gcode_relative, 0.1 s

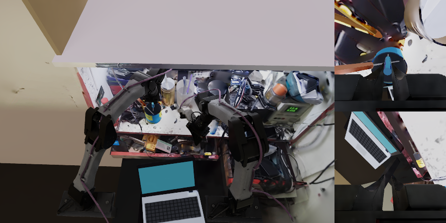R 278 -165 190, -22 38 -90, 72 -56 -41, 13. L 462 57 265, 46 0 -89, -7 -100 -3, 13. Camera -97 -42 1051, 54 3 -84, 3 -100 -1

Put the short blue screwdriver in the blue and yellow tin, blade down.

T1 G91 G1 X-4.4 Y-2.0 Z-9.5 A-1.1 B-1.9 C3.7 S12.4
T2 G91 G1 X0.5 Y0.3 Z-1.5 A0.0 B0.0 C0.2 S0.0
